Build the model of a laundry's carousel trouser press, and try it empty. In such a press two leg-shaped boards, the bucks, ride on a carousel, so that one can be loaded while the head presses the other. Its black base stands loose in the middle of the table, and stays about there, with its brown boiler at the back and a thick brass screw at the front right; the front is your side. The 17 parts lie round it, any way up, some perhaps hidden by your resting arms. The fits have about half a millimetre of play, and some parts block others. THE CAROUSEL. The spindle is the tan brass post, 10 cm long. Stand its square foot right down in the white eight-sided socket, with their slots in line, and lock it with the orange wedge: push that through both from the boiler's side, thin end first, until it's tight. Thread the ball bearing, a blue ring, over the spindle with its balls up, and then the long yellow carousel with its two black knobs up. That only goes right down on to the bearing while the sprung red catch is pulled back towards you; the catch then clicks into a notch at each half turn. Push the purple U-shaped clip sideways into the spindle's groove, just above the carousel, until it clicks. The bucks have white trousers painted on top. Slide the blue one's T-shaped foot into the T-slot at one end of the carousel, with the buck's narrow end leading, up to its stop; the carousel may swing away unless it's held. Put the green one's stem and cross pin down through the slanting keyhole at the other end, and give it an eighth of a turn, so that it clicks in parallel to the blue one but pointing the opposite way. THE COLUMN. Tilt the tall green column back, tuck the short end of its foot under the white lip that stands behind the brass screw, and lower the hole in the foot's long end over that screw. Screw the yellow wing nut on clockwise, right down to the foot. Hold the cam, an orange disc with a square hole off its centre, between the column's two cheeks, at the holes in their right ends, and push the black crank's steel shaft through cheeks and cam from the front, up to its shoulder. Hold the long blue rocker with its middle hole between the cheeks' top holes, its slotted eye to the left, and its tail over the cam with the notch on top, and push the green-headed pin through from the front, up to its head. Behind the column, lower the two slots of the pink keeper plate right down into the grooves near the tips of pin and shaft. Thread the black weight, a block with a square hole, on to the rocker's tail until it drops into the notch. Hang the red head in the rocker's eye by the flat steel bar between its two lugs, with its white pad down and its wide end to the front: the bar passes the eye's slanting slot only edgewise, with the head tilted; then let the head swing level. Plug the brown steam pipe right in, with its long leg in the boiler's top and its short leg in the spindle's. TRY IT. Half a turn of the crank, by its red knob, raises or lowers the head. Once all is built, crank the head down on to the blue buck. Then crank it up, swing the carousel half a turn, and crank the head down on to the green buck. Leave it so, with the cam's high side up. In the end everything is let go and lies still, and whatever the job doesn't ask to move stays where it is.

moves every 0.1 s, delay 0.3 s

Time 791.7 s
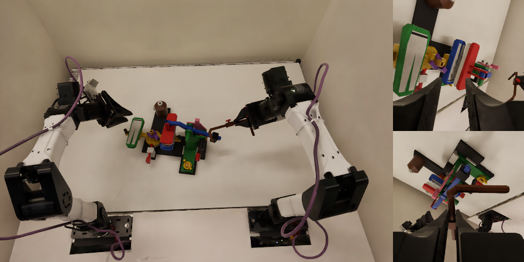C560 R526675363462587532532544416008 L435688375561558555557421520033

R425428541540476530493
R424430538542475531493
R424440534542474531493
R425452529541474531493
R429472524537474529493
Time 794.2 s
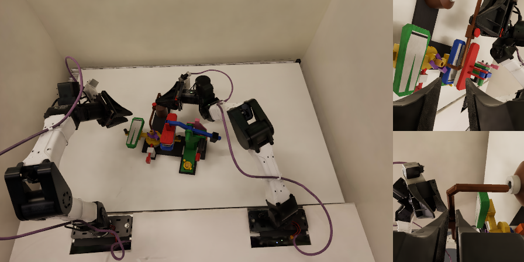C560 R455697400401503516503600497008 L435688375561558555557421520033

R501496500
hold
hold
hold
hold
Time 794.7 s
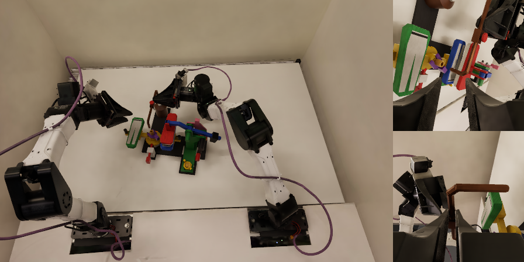C560 R453693399401499514499600501008 L435688375561558555557421520033

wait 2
R502503501
R503507501
R503509501
R503511500
R502514499
R502516499
R502518499
R502520499
R501521499
R501522499
R501521499
R502520499
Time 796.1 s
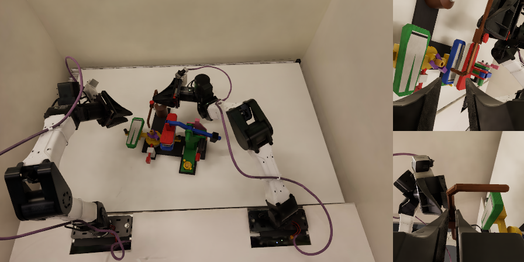C560 R453693399401498513498600503008 L435688375561558555557421520033

R502519499
R502519499
R502518499
R502515499
R502508499
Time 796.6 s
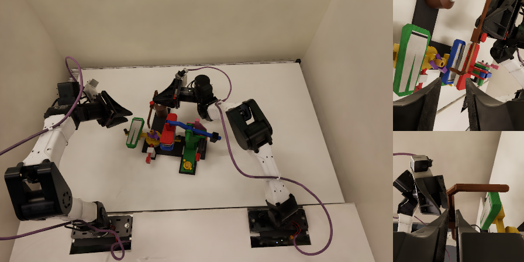C560 R453694399401498513498600503008 L435688375561558555557421520033

R501502500
hold
R501498500
hold
hold
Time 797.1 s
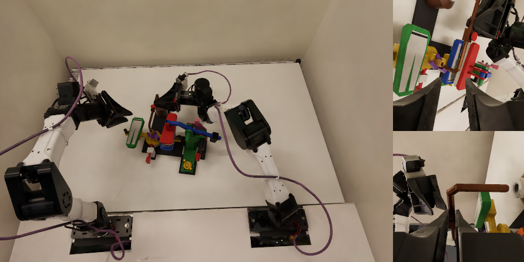C560 R454699399401500513500600501008 L435688375561558555557421520033

R500498501
R500498501
R500498501
R500498501
R500498501
R500498501
R500498501
R500498501
R500498501
R500498501
R500498500
R500498500
R500498500
hold
R500500500
R501503501
R501503501
R501504501
R501504501
R500504500
R500504500
R500504500
R500504500
R500504500
R500504500
R500503500
hold
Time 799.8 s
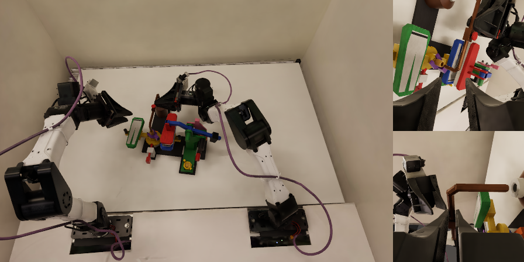C560 R454699399401499513500600501008 L435688375561558555557421520033

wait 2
R500501500
R500503500
R500504500
R500505500
R500509500499501499493
R500512500499501498493
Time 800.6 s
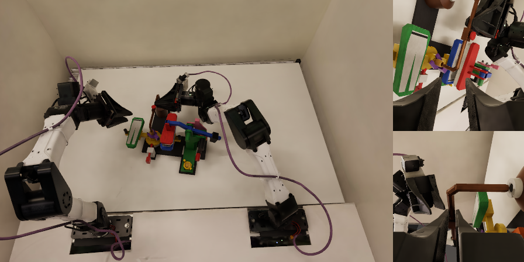C560 R454700399401499513499600501008 L435688375561558555557421520033

R500513500
R500515499498500497493
R500518499497500497493
R500520498497500496493
R500517498497500497493
